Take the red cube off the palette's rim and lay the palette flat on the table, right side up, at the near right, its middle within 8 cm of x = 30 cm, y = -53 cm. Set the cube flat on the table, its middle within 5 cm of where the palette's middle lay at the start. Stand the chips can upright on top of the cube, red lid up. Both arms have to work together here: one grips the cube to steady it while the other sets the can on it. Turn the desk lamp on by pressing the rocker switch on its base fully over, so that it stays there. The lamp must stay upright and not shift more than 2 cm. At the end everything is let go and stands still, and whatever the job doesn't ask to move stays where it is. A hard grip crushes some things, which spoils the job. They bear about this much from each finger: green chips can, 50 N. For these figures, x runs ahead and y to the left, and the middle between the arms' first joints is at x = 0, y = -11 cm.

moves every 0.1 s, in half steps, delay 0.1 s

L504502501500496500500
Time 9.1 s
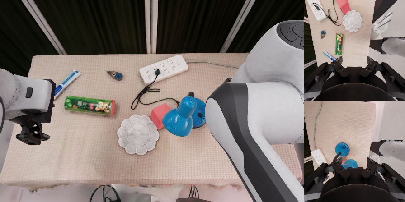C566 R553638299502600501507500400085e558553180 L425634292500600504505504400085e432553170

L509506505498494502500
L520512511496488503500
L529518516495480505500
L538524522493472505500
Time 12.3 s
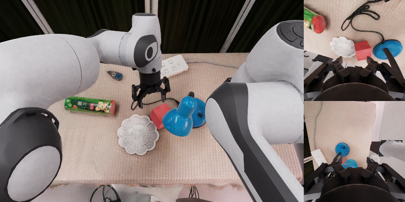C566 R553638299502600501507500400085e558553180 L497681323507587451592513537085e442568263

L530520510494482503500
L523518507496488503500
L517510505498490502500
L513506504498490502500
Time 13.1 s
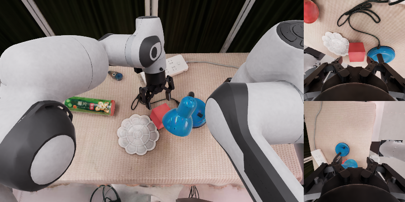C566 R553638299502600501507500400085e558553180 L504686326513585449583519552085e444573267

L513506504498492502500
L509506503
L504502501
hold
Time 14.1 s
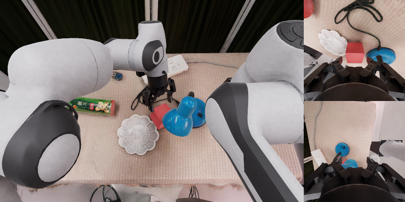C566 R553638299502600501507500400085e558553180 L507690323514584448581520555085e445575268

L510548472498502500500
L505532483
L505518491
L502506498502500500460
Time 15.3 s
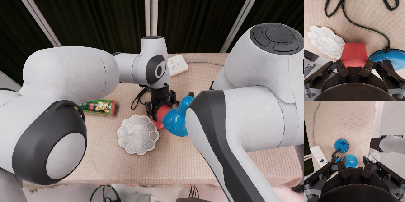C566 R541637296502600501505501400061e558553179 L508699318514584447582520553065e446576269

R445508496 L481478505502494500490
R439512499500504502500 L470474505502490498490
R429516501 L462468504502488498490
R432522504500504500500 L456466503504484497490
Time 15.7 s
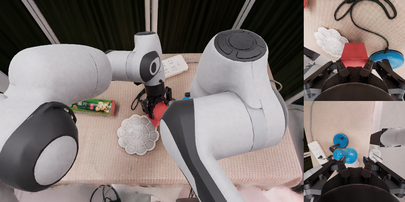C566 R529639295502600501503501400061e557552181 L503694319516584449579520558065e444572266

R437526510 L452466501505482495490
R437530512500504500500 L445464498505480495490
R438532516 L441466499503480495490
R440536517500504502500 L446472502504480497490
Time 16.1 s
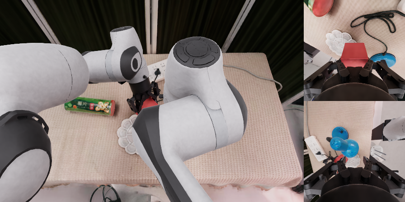C566 R515645297502600501501501400061e555549188 L492687320525586455571516569065e438564259

R440540517 L448474502506478497490
R463524512 L467484499504486497490
R463524510500502500500 L464486500503488495490
R455532511500504500500 L457486507503482495490
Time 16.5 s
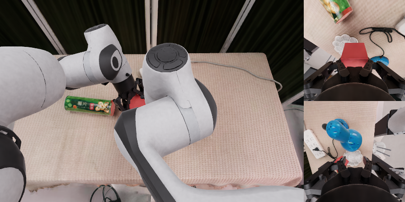C566 R505652299501600501499501400061e552547198 L482682321532586461561513578065e435558251

R440548515 L435480510505478495490
R461530512 L458484502504488497490
R467524511500504500500 L468490503504488497490
R459532508 L459492510504482497490
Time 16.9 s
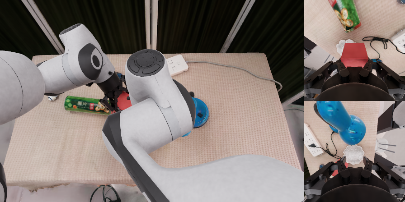C566 R496659301501600500497500400061e548545208 L472679322538587468551509586065e432555246

R443552509500504500500 L431486511506476497490
R465536509 L456488505504486497490
R471528509 L470490505504488497490
R462536506502502500500 L461490510504482497490
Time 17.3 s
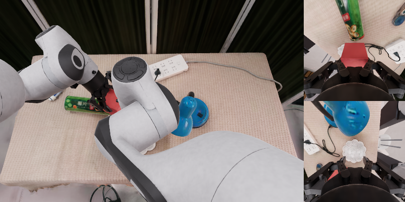C566 R488667302501600500495500400061e545546219 L462677324543587476539506592065e429553242

R446556504500504500500 L431486511505478495490
R466538505 L456488503503488495490
R473532506 L476492504504492497490
R468542503502502500500 L477492508504488499490
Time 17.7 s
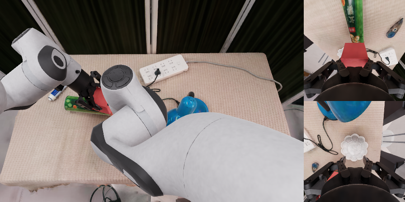C566 R480675303501600500493500400061e542547229 L451675326548586484528503596065e427551239

R456566501 L453488507504484497490
R464564506500502500500 L462490502502488498490
R475548508 L484494504502494498490
R481538505502502500500 L499498504
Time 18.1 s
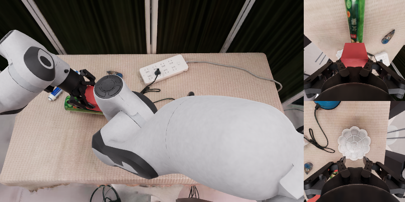C566 R473687303501600500492500400061e539551241 L444674327550586490519501598065e426551237

R484528502 L496498503
R490524504 L496498501
R494522503
R494524503
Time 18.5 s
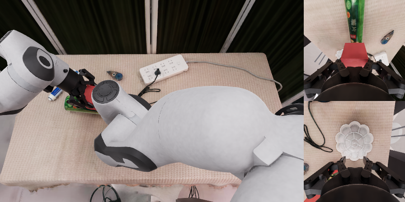C566 R470693303501600500491500400061e537554247 L443673327550586491518500598065e426551237

R494520503
R494514503
R496510501
R498512500
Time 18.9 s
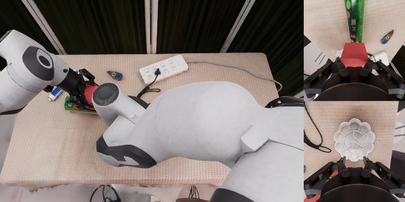C566 R470696303501600500491500400061e536555250 L443673327550586490518500598065e426551237

R498514502
R498514502
R498508502
hold
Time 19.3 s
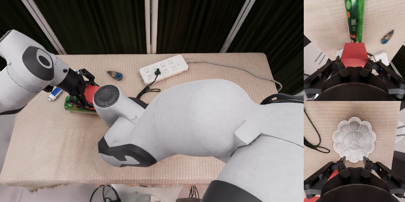C566 R470699303501600500491500400061e535556252 L443673327550586490518500598065e426551237

hold
hold
R498504502
R498508502
R500518500
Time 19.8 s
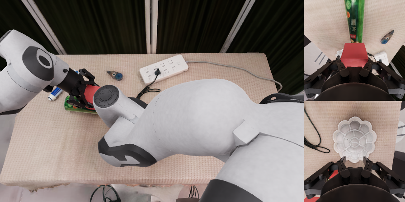C566 R470699303501600501491501400061e535557252 L443673327550586490518500598066e426551237

R500524500
R500530500
R500532500500502500500
R500530500
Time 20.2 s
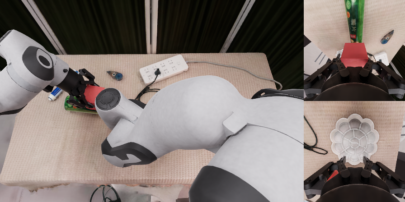C566 R470704303501600500491501400061e533559255 L443673327550586490518500598066e426551237

R500526502
R500516502
R500510502
R498504500500500500460
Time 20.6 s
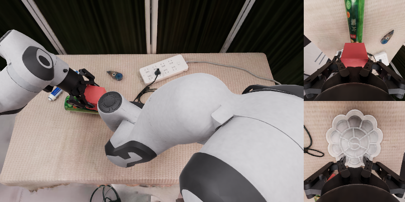C566 R470709303501600500490500400061e532561258 L443673327550586490518500598066e426551237

R498502500500500500460
R498502500500500500460
R500502500500500500460
R502504500500500500460
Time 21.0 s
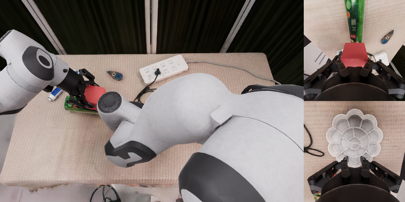C566 R470709303501600501490501400042e531562258 L443673327550586490518500598066e426551237

R502504500500500500460
R502504500500500500460
R502502500
R502502500
R502502500
R502502500
R500492498
R500482498
R496452499
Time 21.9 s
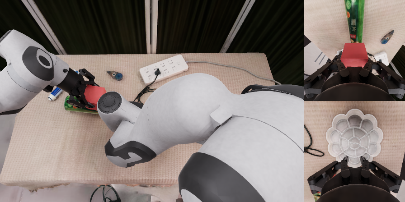C566 R470709303501600501490501400042e532561257 L443673327550586490518500598066e426551237

R490426500
R488416498
R487424494
R491448495
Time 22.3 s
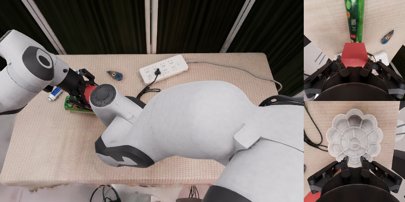C566 R468695304501600501490501400042e535556250 L443673327550586490518500598066e426551237

R494464499
R498484498
R498492498
R499494496
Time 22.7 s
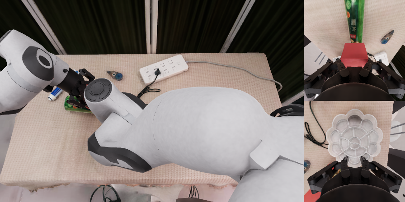C566 R467690304501600501490501400042e536553246 L443673327550586490518500598066e426551237

R497494496
R500494498
R500494498
R500494498
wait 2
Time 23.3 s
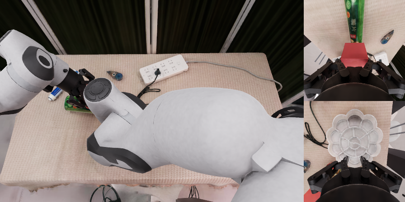C566 R467689303501600501490501400042e536553245 L443673327550586490518500598066e426551237

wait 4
R498494498
R497486496
R492466489500502500490
R490452485
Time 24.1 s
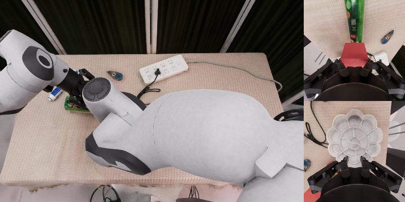C566 R466687303500600501490501401042e537552243 L443673327550586490518500598066e426551237

R487440482500504500490
R487436480
R487448484498504500490
R494446485 L505502495
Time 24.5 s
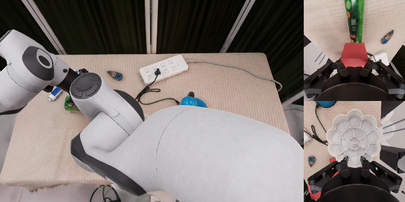C566 R463675299500600501487501401042e539549233 L443673327550586490518500598066e426551237

R500442486500504500490 L511504492
R502436484 L515504490
R511438482500504498490 L528506482
R522442488498506498490 L538510474
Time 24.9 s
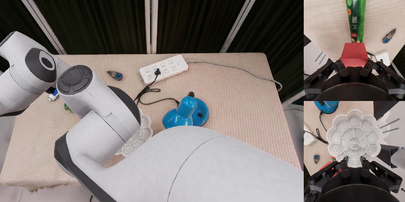C566 R463662295500600501485501401042e542546223 L446674326550586490519501598066e427550236

R526448496 L538512472
R534452497500502500490 L542512471
R544456495500504500490 L549514466
R552456498 L557516461
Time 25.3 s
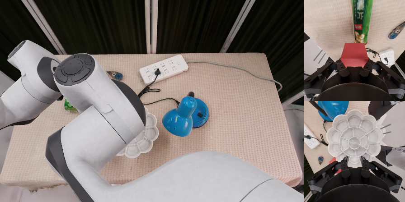C566 R470651294501600501482501402042e545546213 L454676320550586490519501598066e430549233

R552456498500504502490 L553518461
R554460498 L547518466
R561460501498504500490 L549520466
R536474500 L533514479
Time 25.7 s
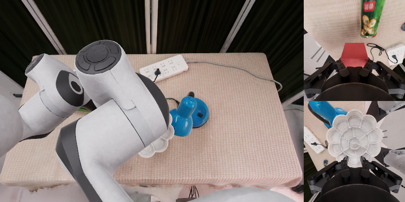C566 R481642293501600501479501402042e550546202 L465680312550586490519501598066e433548229

R535474501 L527520480
R545470501500504500490 L531528479
R563454500 L546540469
R538470500 L531528481
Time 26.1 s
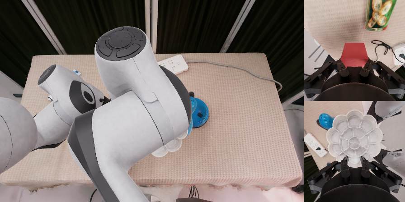C566 R491635294501600500477500403042e553547195 L472685306550586490519501598066e434548230

R536482500500502500490 L519526489
R551482504500504500490 L519536489
R569470503500504500490 L529548479
R569476501502504500490 L524542484
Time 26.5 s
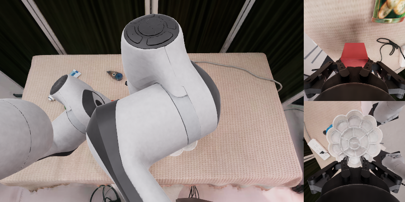C566 R501630294500600500475500403042e556549189 L478692303550586490519501598066e436550234

R567490504502504498490 L513530494
R568496508500504498490 L508526497
R566500508500504500490 L508522497
R568506508500504500490 L504516501
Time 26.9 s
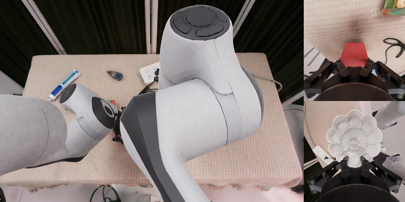C566 R515628294500600500472500404042e558551183 L480698300550586490519501598066e437552239

R572514505 L501512504
R570516509502504498490 L500510502
R568520510 L500506500
R568524510502504500490
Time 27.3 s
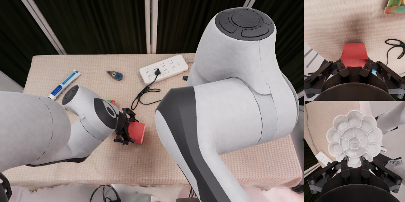C566 R529630295501600500469500405042e558553180 L481700300550586490518501598066e437553241

R544514507
R541516506 L500502500502498500519
R548526507500504498490 L500504500502498500519
R566538508 L500506498500500500519
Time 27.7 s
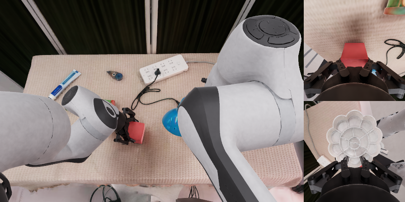C566 R539635296500600500467500406042e558553179 L481700301550586491518500598069e437553241

R562542511500504500490 L500504500500500500513
R552544510 L500502502500500500505
R552548508502504498490
R550552508 L496494503
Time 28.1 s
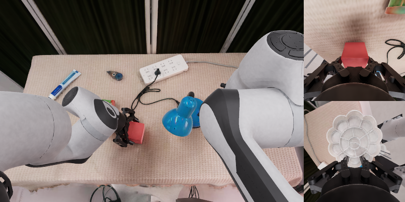C566 R551644297500600500464500407042e557552181 L481701300550586491518500598084e437553241

R546554507502502500490 L492488503
R544558507500504500490 L490482502
R531536505 L492488499
R529534506 L490482500498498502500
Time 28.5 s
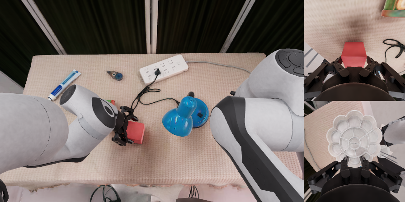C566 R560655298500600500461500408042e557550186 L480698301550586491518500598084e437552239

R535542507502504498490 L484472502499498504500
R548564507 L482458503501500506500
R531544507 L488474498
R526534508500502500490 L493480497501500508500
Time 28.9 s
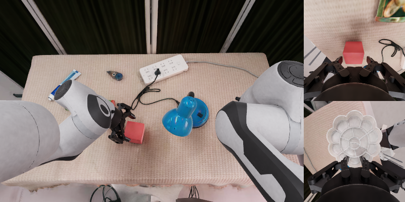C566 R567665298501600500459500409042e556548193 L477693302548587492517500598084e437549233

R535540507 L494476501502498512500
R550562506500504500490 L495462505502498516500
R531542505 L498474498500498512500
R525536506 L502486498500498514500
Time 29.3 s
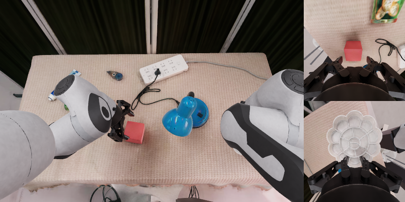C566 R574674299500600500457500410042e558546203 L476687303541591493516500599084e437548227

R531542505500502498490 L506486501503498520500
R547564505500504498490 L510476502504498526500
R531542505 L506482499502498516500
R524536508502502500490 L502486502502498516500
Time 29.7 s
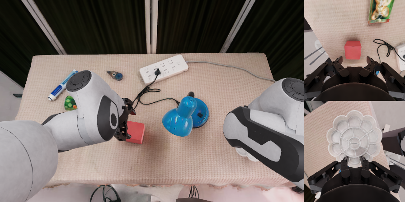C566 R581684299501600500455500410042e559545214 L478683303528596496515500599084e439547222

R525546506 L505484503501498522500
R533568505500502500490 L513474504504496526500
R528570508 L513472504504496524500
R520562509500502500490 L505478503504496524500
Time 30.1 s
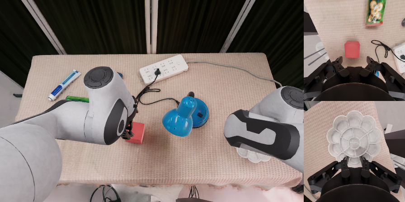C566 R586694300500600500454500411042e562546227 L481679304514599498514500599084e440546219

R513542506 L502486502501498518500
R509536505 L502490502500500510500
R503536506 L496494503501498508500
R501538504 L498496502501498506500
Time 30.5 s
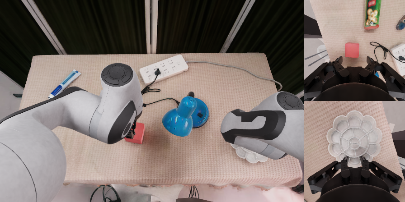C566 R588703300500600500453500412042e563549240 L481677304503600499512500599084e440546217

R503528506
R503506506
hold
R500502502500500500514
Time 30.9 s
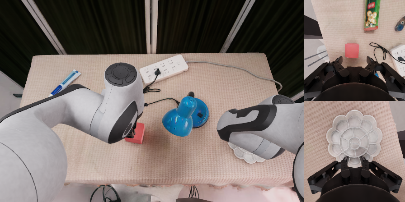C566 R589708300500600500453500412042e563551246 L481676304501600499512500599084e440546217

R500504502500500500514
R500504502500500500514
R502504502500500500507
R500494502
